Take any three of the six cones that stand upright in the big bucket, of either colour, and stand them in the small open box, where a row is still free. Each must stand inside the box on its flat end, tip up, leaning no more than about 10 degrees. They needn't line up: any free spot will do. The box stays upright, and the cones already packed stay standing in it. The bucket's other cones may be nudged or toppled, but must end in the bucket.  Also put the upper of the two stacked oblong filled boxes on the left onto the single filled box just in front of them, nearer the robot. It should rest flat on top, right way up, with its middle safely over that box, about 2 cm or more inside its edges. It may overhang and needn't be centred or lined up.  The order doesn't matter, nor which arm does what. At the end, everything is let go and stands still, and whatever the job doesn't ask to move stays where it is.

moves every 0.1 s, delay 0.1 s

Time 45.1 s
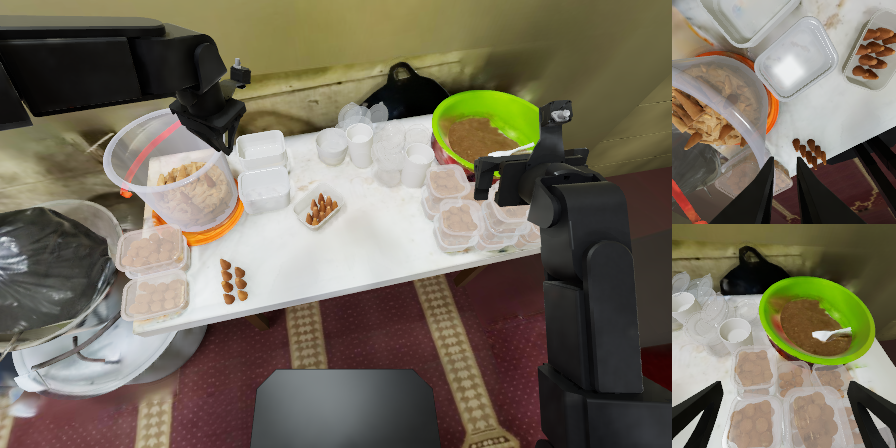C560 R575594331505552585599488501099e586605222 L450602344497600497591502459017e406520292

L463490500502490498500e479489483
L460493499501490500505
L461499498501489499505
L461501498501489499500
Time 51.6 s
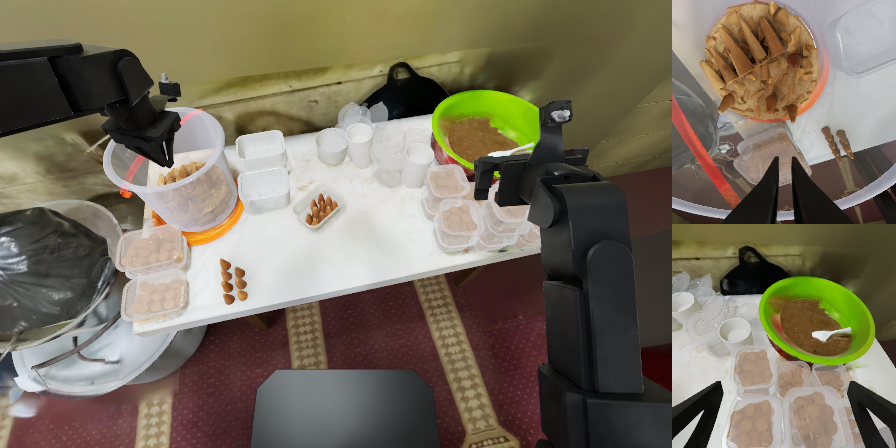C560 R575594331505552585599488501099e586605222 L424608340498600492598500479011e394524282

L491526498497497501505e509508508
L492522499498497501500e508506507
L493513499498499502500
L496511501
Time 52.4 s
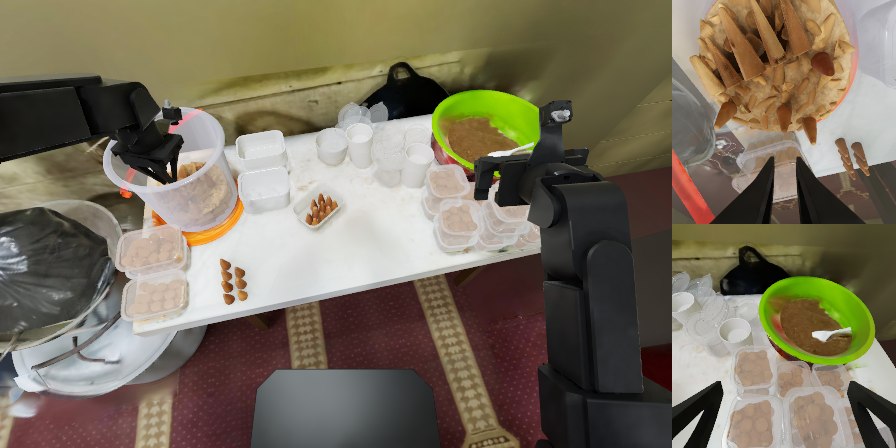C560 R575594331505552585599488501099e586605222 L419620340497599488599501483017e398529285

L499509500
L500510500
L500507500
L500504500
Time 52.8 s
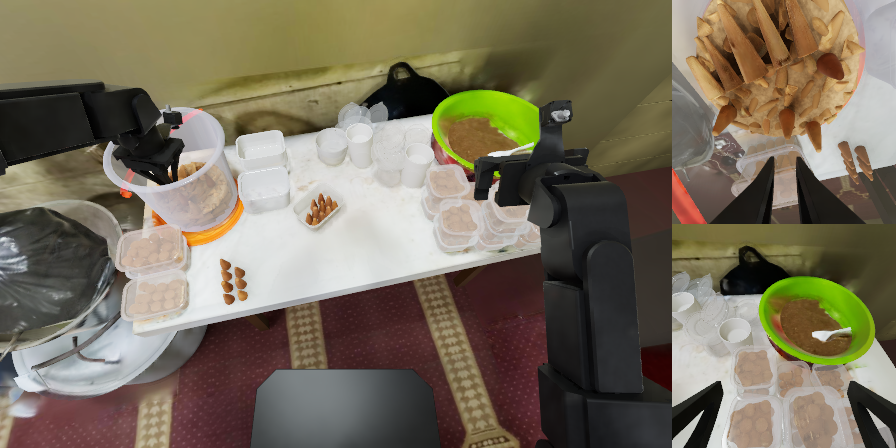C560 R575594331505552585599488501099e586605222 L418623340497599487599501484017e398530285

L501502501
L502502500
L502502500
L502502500
hold
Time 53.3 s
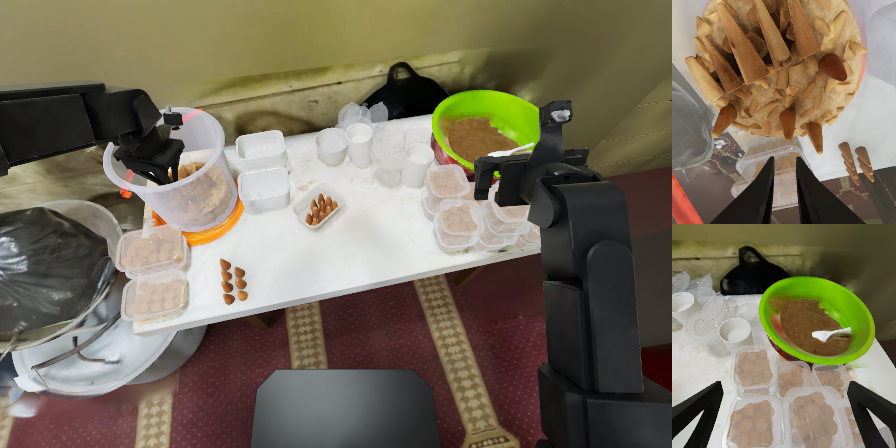C560 R575594331505552585599488501099e586605222 L418623340497599487599501484017e399530285

hold
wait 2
L501508500499499501508
L502515502499499501508
L503519501
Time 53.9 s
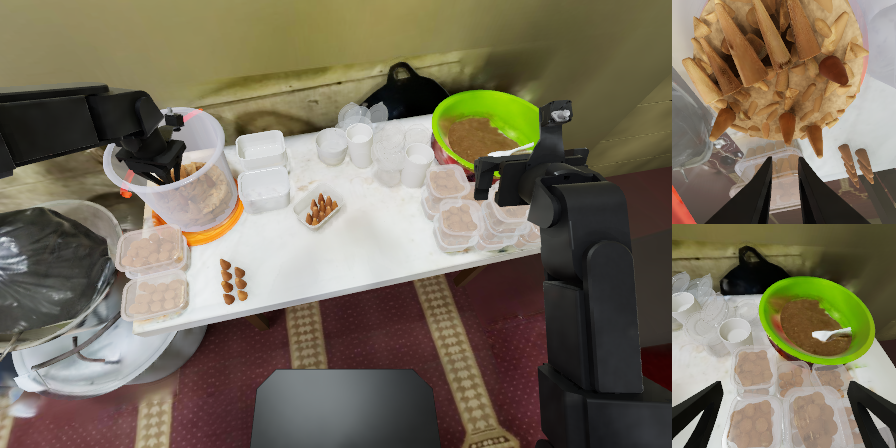C560 R575594331505552585599488501099e586605222 L419625340497599487599501485022e400531286

L501518500
L497512500
L497508500
L498503500500500500495
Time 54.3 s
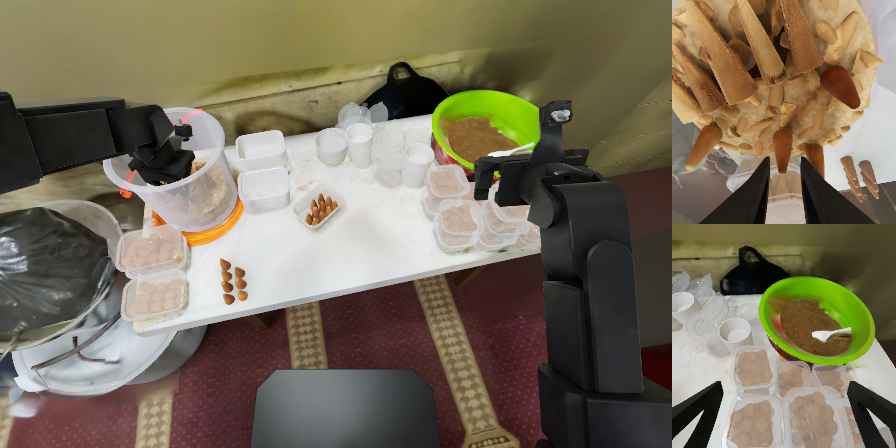C560 R575594331505552585599488501099e586605222 L420631340497599486599501485024e403535288

L499501500500500500495
L499500500500500500492
L499500500500500500492
L499500499500500500493
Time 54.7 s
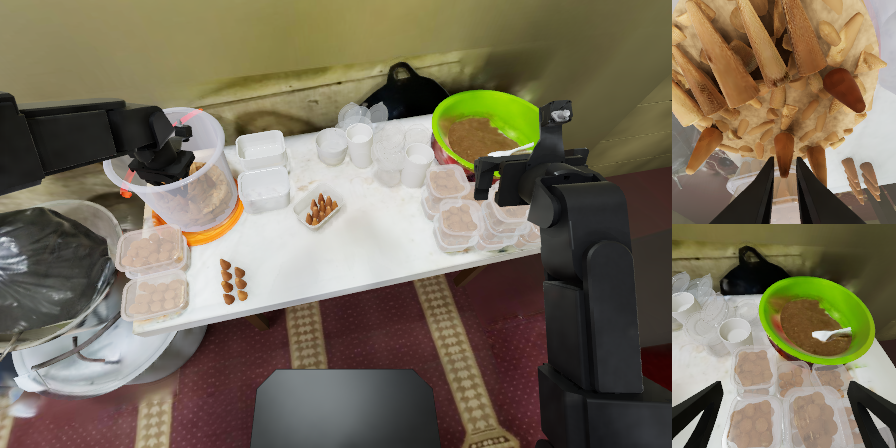C560 R575594331505552585599488501099e586605222 L419632340497599486599501485015e403536288

L500500499500500500495
L500500499499500500495
L500500499499501500495
L499500500500500500495
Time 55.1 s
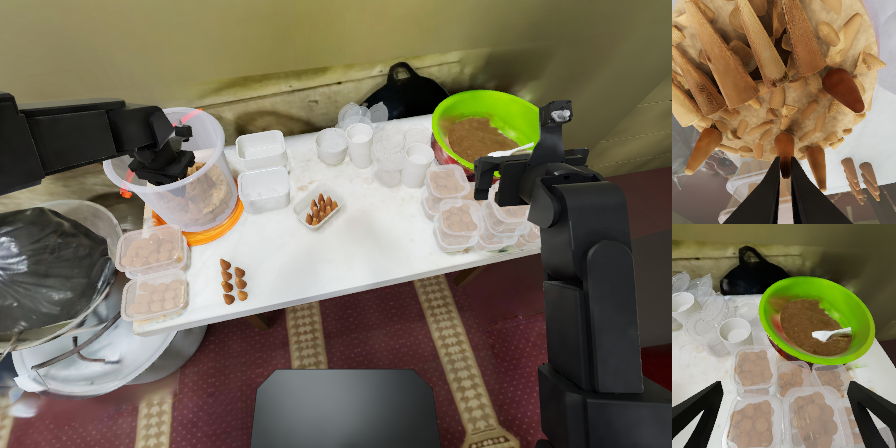C560 R575594331505552585599488501099e586605222 L419632341497599486599500485008e403536288

L499500500500500501495
L500500500500500500506
L498487503
L495474506
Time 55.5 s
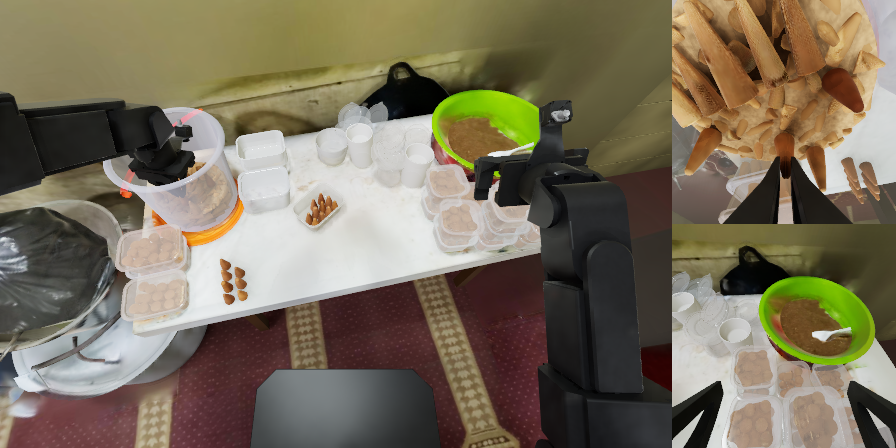C560 R575594331505552585599488501099e586605222 L419632340497599486599500485008e403535288

L496455507
L496437508503500500500
L499432505503500499500
L504435502503501499500
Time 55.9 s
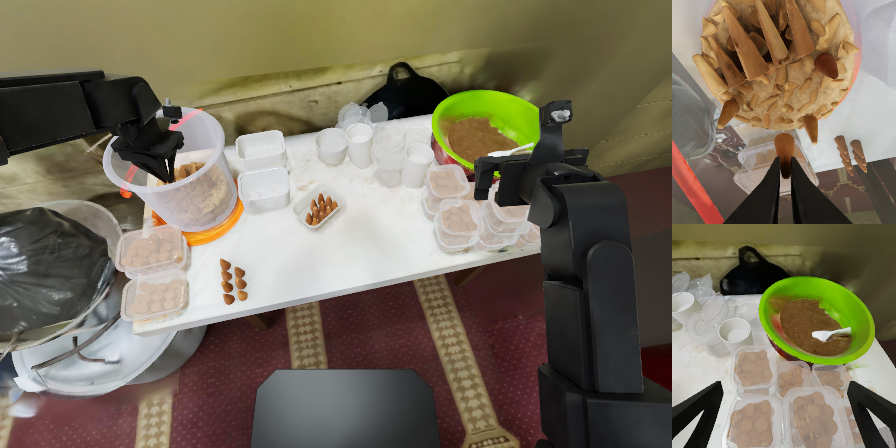C560 R575594331505552585599488501099e586605222 L419616341496599484599501485008e399527286

L518442501503504499500
L527447502503506498500
L535463502503511498500
L537476502504514498500
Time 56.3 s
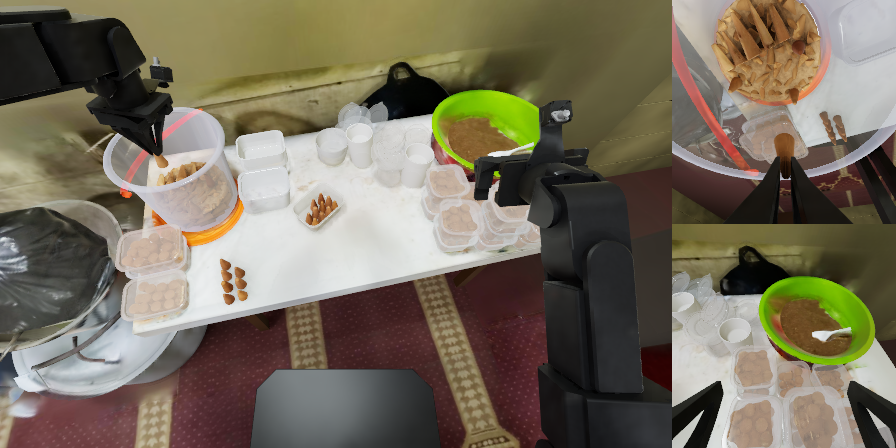C560 R575594331505552585599488501099e586605222 L425597340496599484598501480008e396517284

L534484501503513499500
L538488504503514500500e517484515
L539490506503514500500e521483517
L540491503502513500500
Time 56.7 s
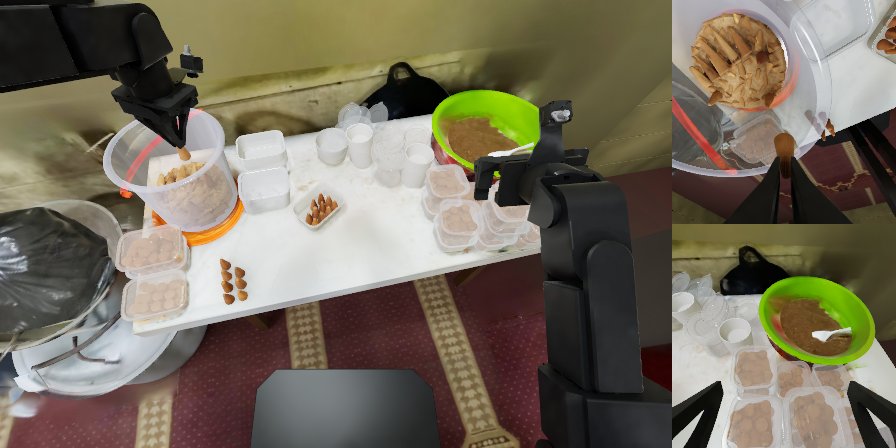C560 R575594331505552585599488501099e586605222 L438594340495599487594500465008e399514287

L527495501502509499500
L526497502502510499500
L530499503502511500500e520491514
L537502503502513500500e526490518
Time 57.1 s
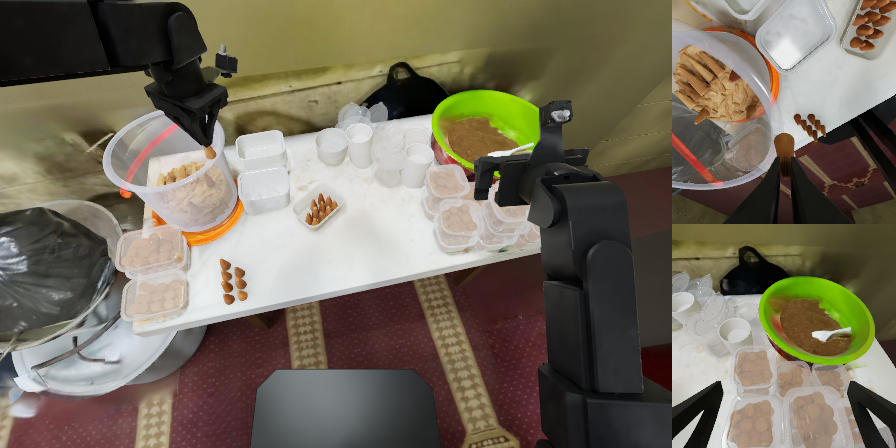C560 R575594331505552585599488501099e586605222 L449594340495599489588499453008e405512292

L537503502502513500500
L534506503502512499500
L531510502501511500500
L528518503502509500500
